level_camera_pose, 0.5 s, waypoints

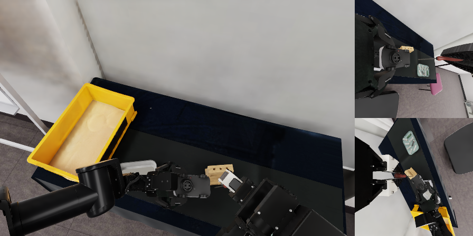R 160 740 243, -2 88 48, -77 -32 56, 21. L 35 866 268, 72 68 16, -1 24 -97, 76. Camera 1058, 0 84 53, 100 0 0
R540685311498588548423468556021 L509717317572568516499524403076

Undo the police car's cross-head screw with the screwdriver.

R529690308494588548434461564000 L509717317572568516499524403036
